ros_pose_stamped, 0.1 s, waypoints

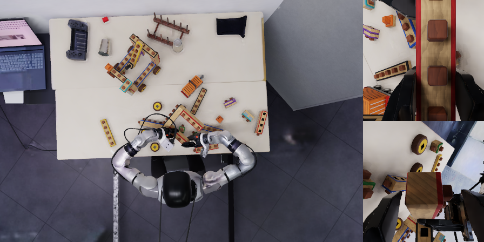R 193 -43 133, -7 87 -49, -42 42 81, 63. L 243 6 123, -1 -71 -71, -56 59 -59, 31. Camera 240 -24 1505, 5 -1 -100, -9 -100 0
right_pose: {position: {x: 0.1932, y: -0.0432, z: 0.1327}, orientation: {x: -0.203, y: 0.838, z: 0.500, w: 0.080}}
right_gripper: {position: 0.0627}
left_pose: {position: {x: 0.2434, y: 0.0057, z: 0.1233}, orientation: {x: 0.267, y: -0.884, z: 0.366, w: 0.114}}
left_gripper: {position: 0.0312}

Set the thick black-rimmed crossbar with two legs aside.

right_pose: {position: {x: 0.1931, y: -0.0442, z: 0.1310}, orientation: {x: -0.204, y: 0.839, z: 0.497, w: 0.080}}
right_gripper: {position: 0.0635}
left_pose: {position: {x: 0.2447, y: 0.0055, z: 0.1252}, orientation: {x: 0.267, y: -0.882, z: 0.372, w: 0.113}}
left_gripper: {position: 0.0000}
